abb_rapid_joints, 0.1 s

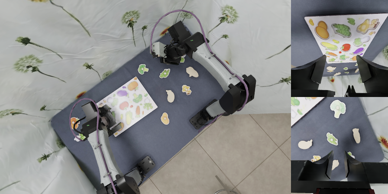R joints -5 98 82 -57 -23 -54, 359 -245 145, 30 36 -88, 79 -61 2, 30. L joints -10 98 73 -62 1 -95, 311 157 98, 5 -3 -100, 100 -8 5, 86. Camera 211 25 964, 9 -7 -99, -63 -78 0
T_ROB_R: MoveAbsJ [-5.4,97.6,81.8,-57.5,-22.6,-54.5], vmax, fine, tool0;
T_ROB_R: g_MoveTo 29.7;
T_ROB_L: MoveAbsJ [-10.1,98.5,73.2,-61.5,0.9,-95.2], vmax, fine, tool0;
T_ROB_L: g_MoveTo 85.8;

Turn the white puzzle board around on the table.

T_ROB_R: MoveAbsJ [-5.9,99.6,82.5,-55.9,-27.6,-56.5], vmax, fine, tool0;
T_ROB_R: g_MoveTo 30.3;
T_ROB_L: MoveAbsJ [-14.6,103.7,73.6,-58.6,-0.2,-109.3], vmax, fine, tool0;
T_ROB_L: g_MoveTo 86.5;
